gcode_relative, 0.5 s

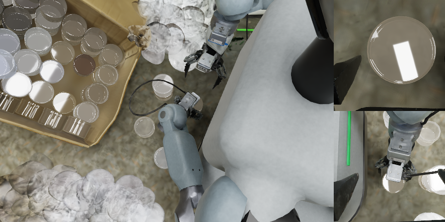R 150 -113 324, 0 50 -86, 100 0 0, 101. L 145 -113 36, -13 -48 -87, -97 26 0, 101. Camera 135 190 1085, 10 -21 -97, -91 -41 0

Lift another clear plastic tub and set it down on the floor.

T1 G91 G1 X0.0 Y0.0 Z0.0 A0.0 B0.0 C0.0 S101.4
T2 G91 G1 X80.3 Y56.5 Z64.9 A-7.7 B2.4 C12.1 S101.4
